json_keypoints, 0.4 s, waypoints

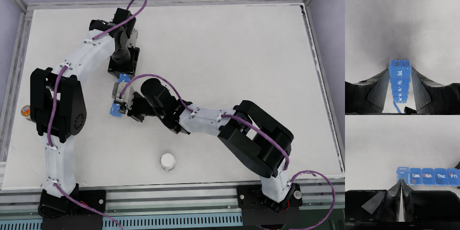R 283 161 47, 15 92 -36, 99 -16 -1, 0. L 428 155 15, 16 -1 -99, -19 -98 -2, 40. Camera 30 1 795, 30 -1 -95, -3 -100 0
{"right": {"points": [264.9, 50.4, 89.3, 273.1, 162.7, 46.6, 292.8, 159.4, 46.4]}, "left": {"points": [408.5, 156.6, 133.5, 422.0, 125.7, 14.4, 433.3, 185.1, 15.6]}}

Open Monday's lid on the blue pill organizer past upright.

{"right": {"points": [264.7, 62.0, 93.9, 273.9, 173.9, 50.3, 293.6, 170.4, 50.1]}, "left": {"points": [409.0, 155.7, 130.7, 423.6, 129.9, 11.9, 431.9, 178.6, 12.6]}}
